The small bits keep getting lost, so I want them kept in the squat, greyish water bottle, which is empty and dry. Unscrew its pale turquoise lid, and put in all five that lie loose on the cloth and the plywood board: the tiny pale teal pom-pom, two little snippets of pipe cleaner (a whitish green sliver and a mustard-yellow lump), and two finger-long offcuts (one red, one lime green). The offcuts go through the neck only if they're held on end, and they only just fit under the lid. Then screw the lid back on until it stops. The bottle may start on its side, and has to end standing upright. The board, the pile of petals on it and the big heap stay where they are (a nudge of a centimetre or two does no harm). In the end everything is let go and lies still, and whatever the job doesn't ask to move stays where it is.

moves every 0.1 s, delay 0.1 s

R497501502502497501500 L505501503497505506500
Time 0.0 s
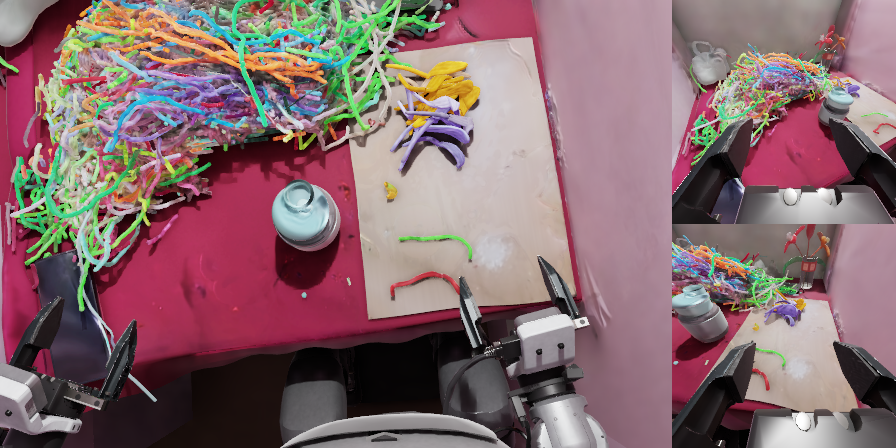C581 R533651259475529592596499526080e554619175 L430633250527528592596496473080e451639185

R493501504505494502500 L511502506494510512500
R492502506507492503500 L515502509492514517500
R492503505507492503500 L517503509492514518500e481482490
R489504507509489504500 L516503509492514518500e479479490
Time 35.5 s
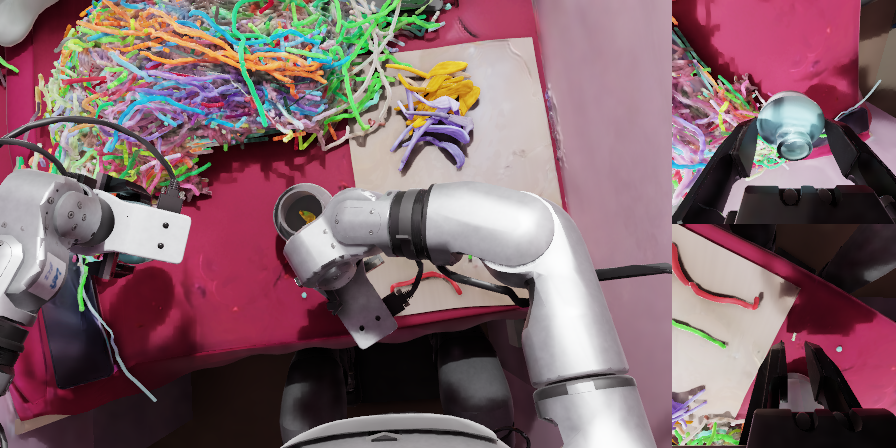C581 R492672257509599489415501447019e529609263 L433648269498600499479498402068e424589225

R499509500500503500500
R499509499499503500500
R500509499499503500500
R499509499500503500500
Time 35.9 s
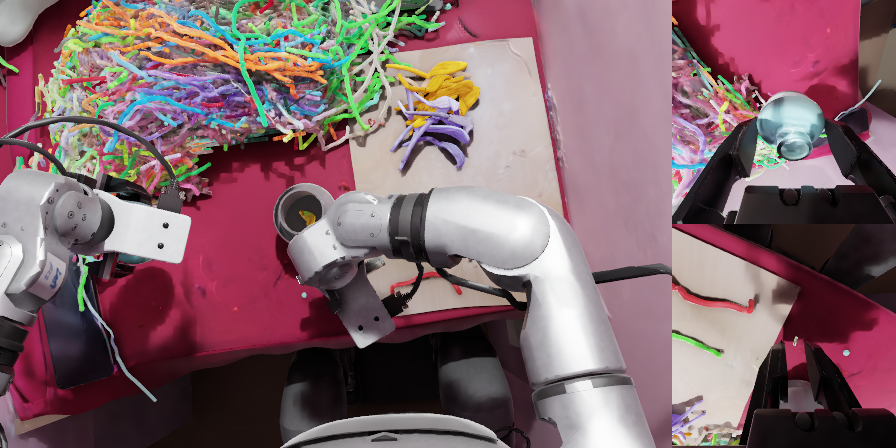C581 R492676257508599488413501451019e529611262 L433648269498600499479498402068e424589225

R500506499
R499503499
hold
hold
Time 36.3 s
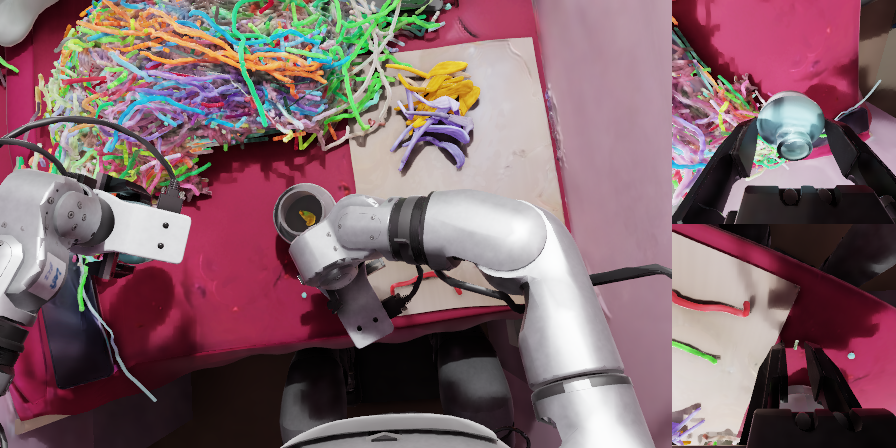C581 R492677257508599488412501452019e529612262 L433648269498600499479498402068e424589225

hold
R499500499499500500487
R500500499499500500487
R499500498499500500494
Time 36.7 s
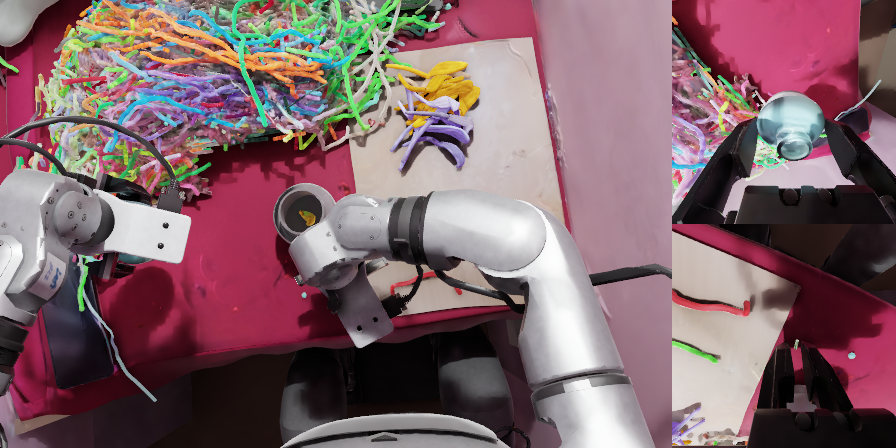C581 R492677257508599488412502452008e528612262 L433648269498600499479498402068e424589225

R499500498
hold
R499500498
R498481500500501501500
R497462503501501501500
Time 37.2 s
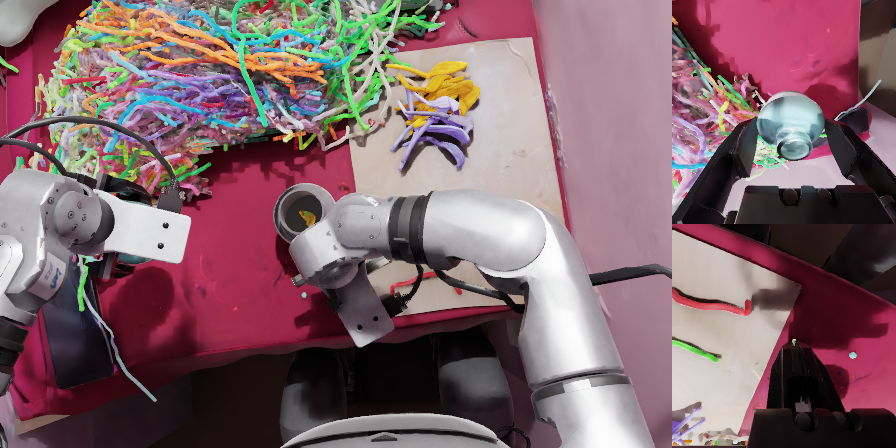C581 R492677257508599488412502452003e529611262 L433648269498600499479498402068e424589225

R491450510503501503500
R486451515505502504500
R483453520507504506500
R482454524508506507500
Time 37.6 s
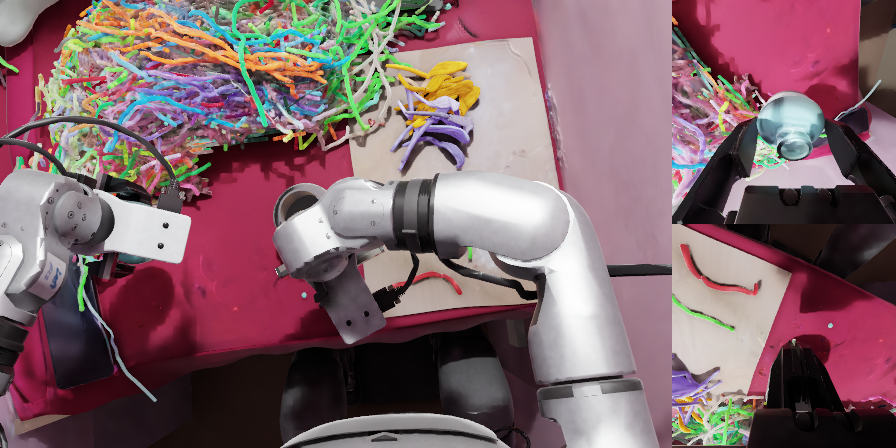C581 R489662261505600493412501453003e530603265 L433648269498600499479498402068e424589225

R481460528508509508500e497470502
R480466530508511509500e496473500
R485480526506511507500
R492492519503509505500
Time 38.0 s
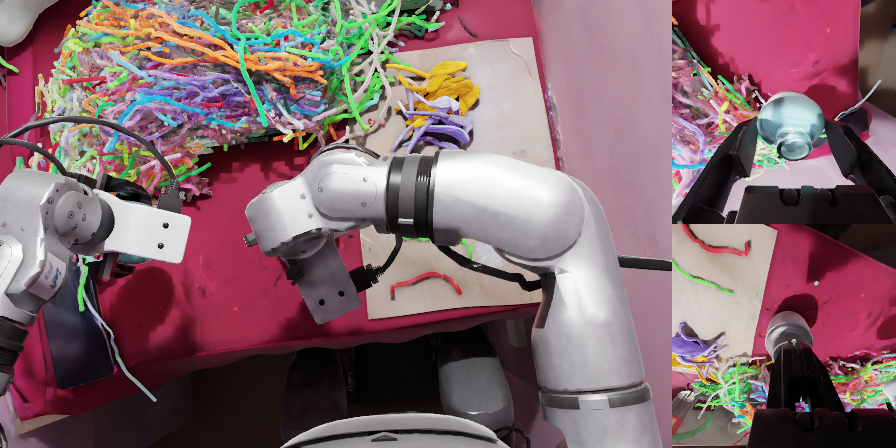C581 R482649270495600504408496462003e528595265 L433648269498600499479498402068e424589225

R494497515503507503500
R495497513503505502500
R496498513504505502500
R497497514504505502500
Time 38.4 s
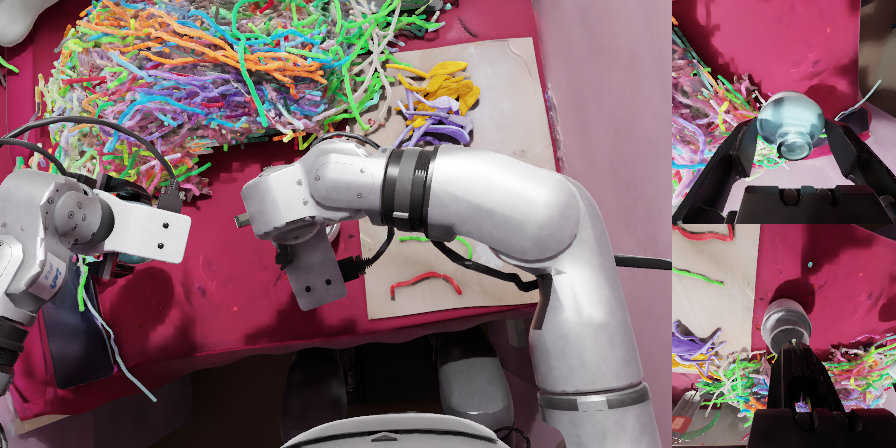C581 R480649273492600505406494467003e528594265 L433648269498600499479498402068e424589225

R497498514504505502500
R498498512503504501500
R499498509502502501500
R500497507
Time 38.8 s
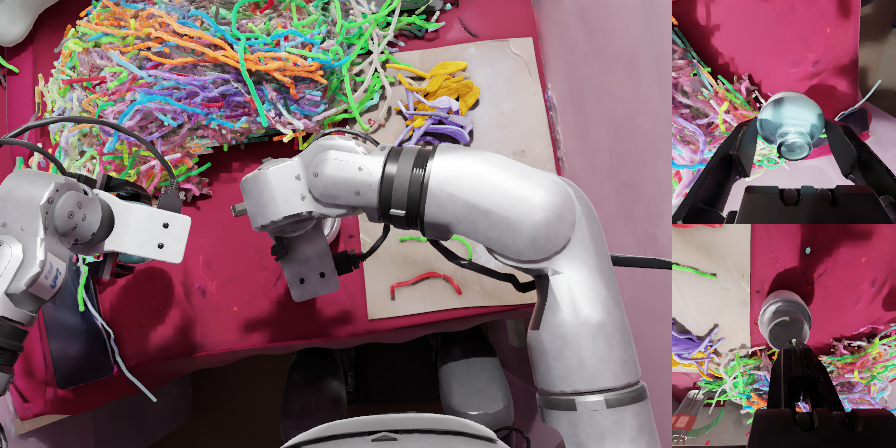C581 R478650276490599507405492471003e527595265 L433648269498600499479498402068e424589225

R501497505
R501497505
R501497505
R501497504
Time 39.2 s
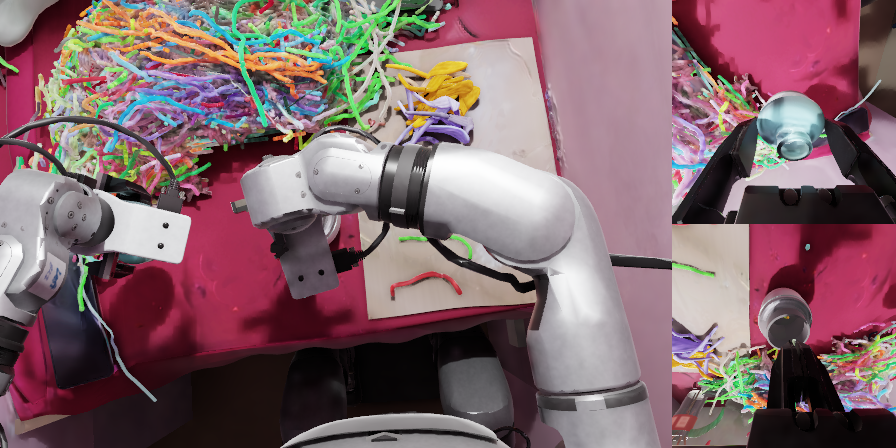C581 R478650276490599508404492472003e527595265 L433648269498600499479498402068e424589225

R501497503
R500497502
R500498501
hold
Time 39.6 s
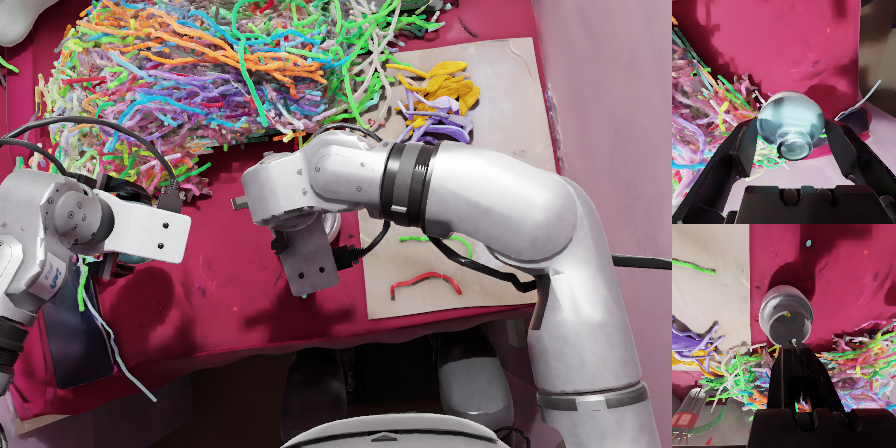C581 R479649277489599508404492472003e527595265 L433648269498600499479498402068e424589225

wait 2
R500511501
R500522501
R501521500
R501520500
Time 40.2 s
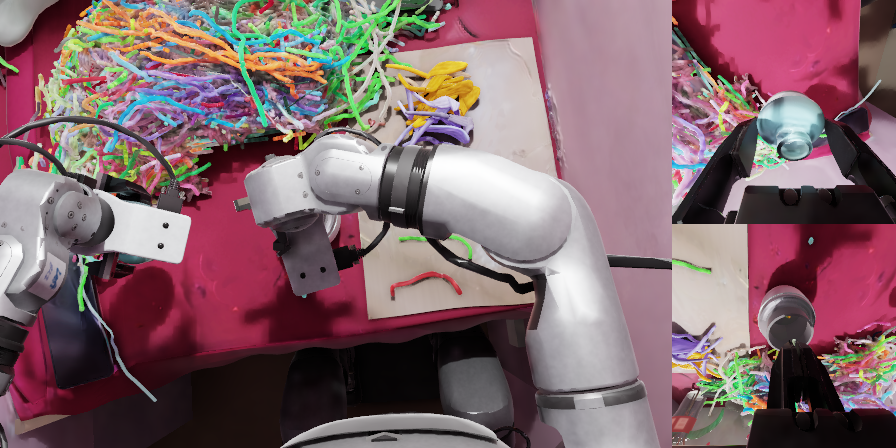C581 R479653277489599509404492471003e527596265 L433648269498600499479498402068e424589225

R501520500
R501521501
R501516501
R500513500
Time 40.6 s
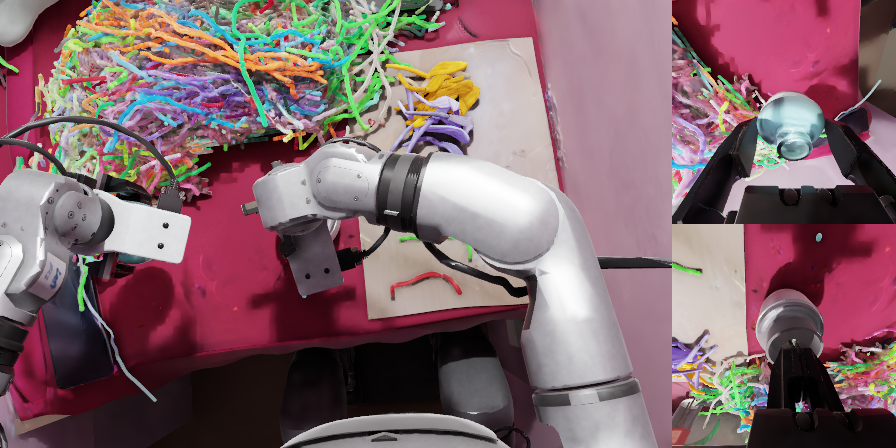C581 R479659277489599509404492471003e526600264 L433648269498600499479498402068e424589225

R501512499
R500512499
R500512499
R500512499
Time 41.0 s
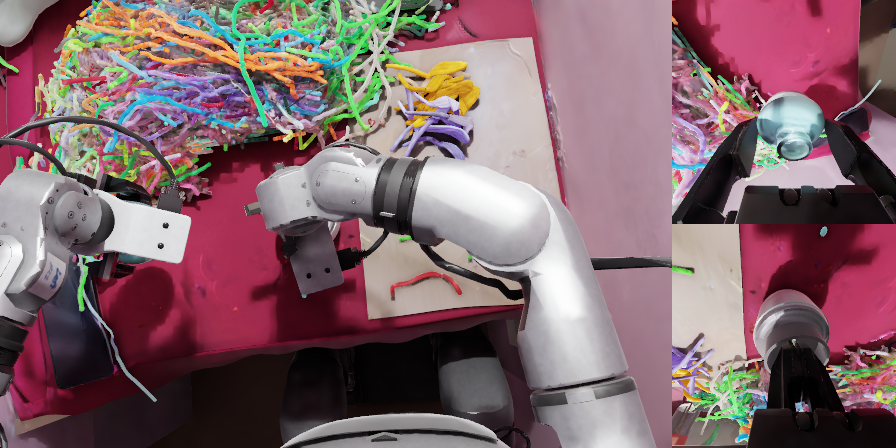C581 R478662277489599509404492472003e525601264 L433648269498600499479498402068e424589225

R501511500
R501509499
R501506499
R501504498
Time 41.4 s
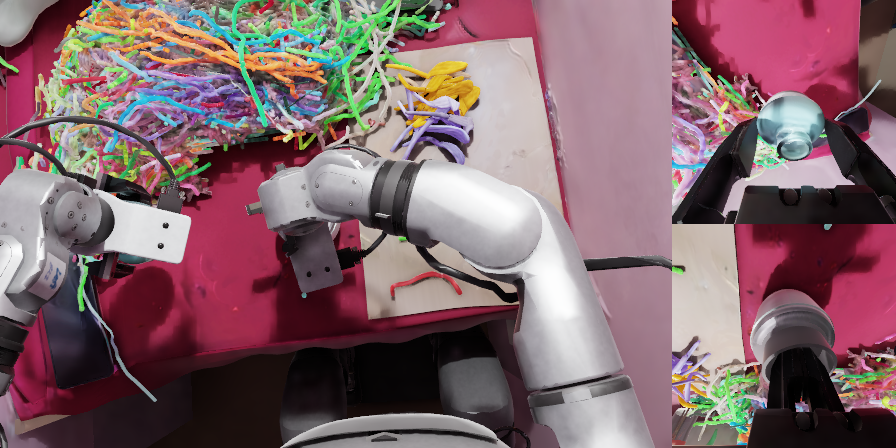C581 R478664278489599509404492472003e525603264 L433648269498600499479498402068e424589225

R501503498500500499507
R501503497500500499507
R501503497500500499505
R501503498
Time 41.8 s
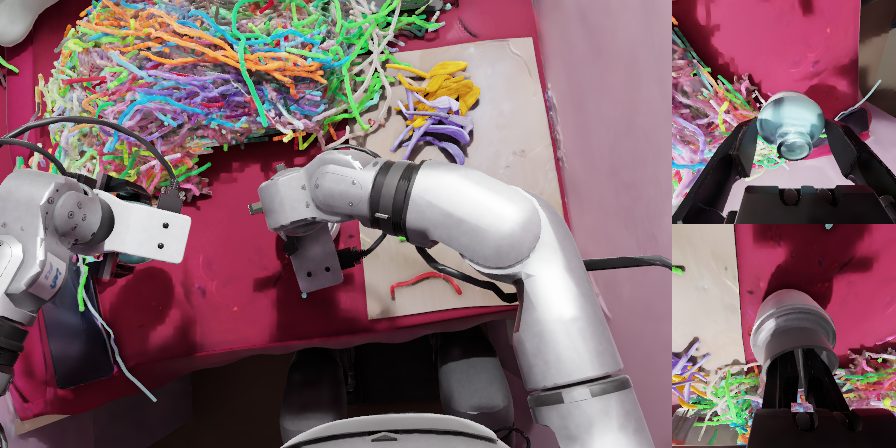C581 R478665278489599509404492472007e524603264 L433648269498600499479498402068e424589225

R500502499
hold
hold
hold
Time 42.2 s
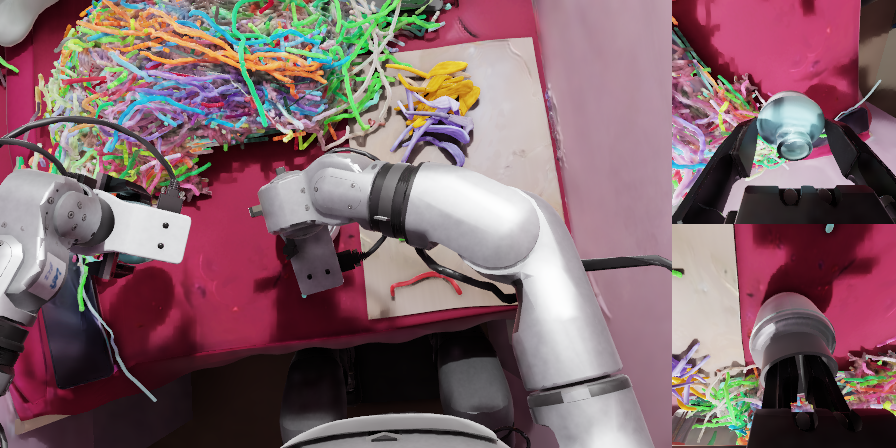C581 R478665277490599509404493472007e525603264 L433648269498600499479498402068e424589225

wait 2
R501487500
R502474499
R500462496499499500500
R497458493
R496468486498493499500
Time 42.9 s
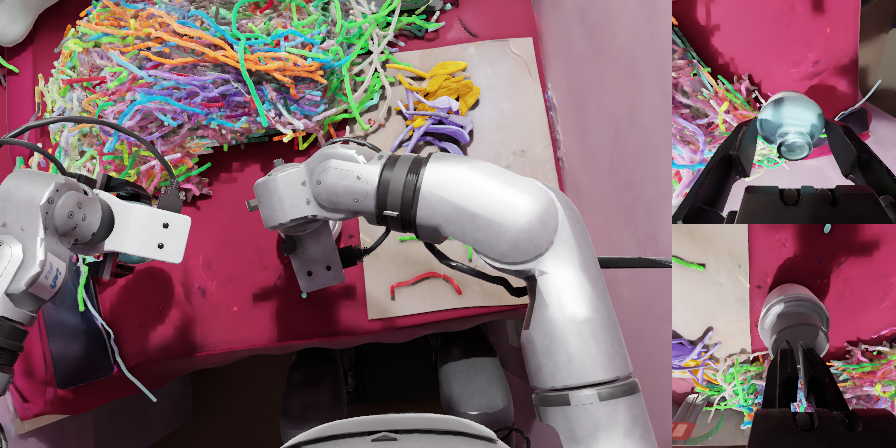C581 R479655278491599511404495472007e526598265 L433648269498600499479498402068e424589225

R495478480498488498500
R494487476499485496500
R494490474500484496500
R495496474499485496500
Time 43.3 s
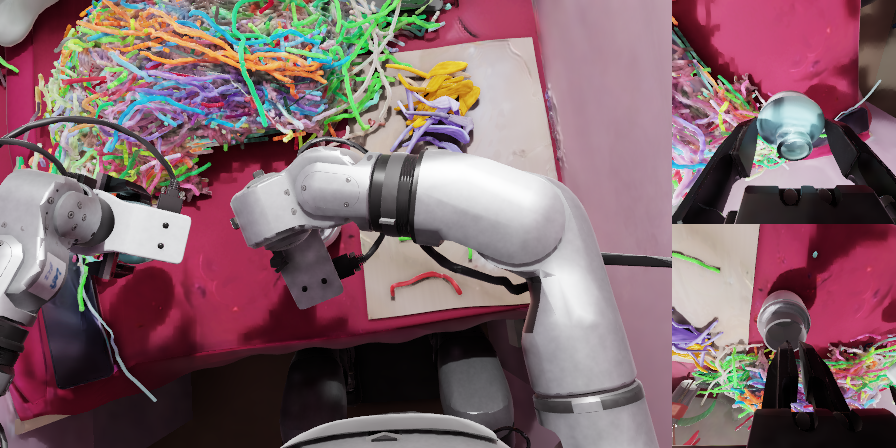C581 R478650273494599511408499460007e525594264 L433648269498600499479498402068e424589225

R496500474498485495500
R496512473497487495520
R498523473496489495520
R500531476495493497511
